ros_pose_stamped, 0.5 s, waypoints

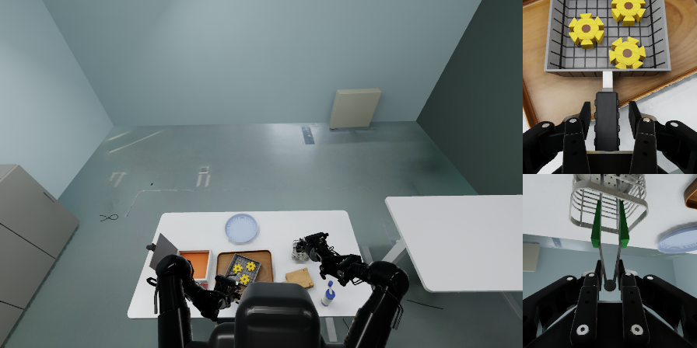R 503 -195 179, 74 21 -64, -27 96 0, 21. L 303 156 52, 46 -18 -87, -37 -93 0, 44. Camera -54 -2 1239, 69 1 -72, 0 -100 -2
right_pose: {position: {x: 0.5033, y: -0.1946, z: 0.1791}, orientation: {x: -0.124, y: 0.898, z: 0.057, w: 0.418}}
right_gripper: {position: 0.0212}
left_pose: {position: {x: 0.3035, y: 0.1555, z: 0.0520}, orientation: {x: 0.950, y: -0.181, z: 0.250, w: 0.047}}
left_gripper: {position: 0.0441}

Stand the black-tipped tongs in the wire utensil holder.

right_pose: {position: {x: 0.5033, y: -0.1946, z: 0.1731}, orientation: {x: -0.126, y: 0.898, z: 0.056, w: 0.417}}
right_gripper: {position: 0.0618}
left_pose: {position: {x: 0.3035, y: 0.1555, z: 0.0520}, orientation: {x: 0.950, y: -0.174, z: 0.254, w: 0.046}}
left_gripper: {position: 0.0000}
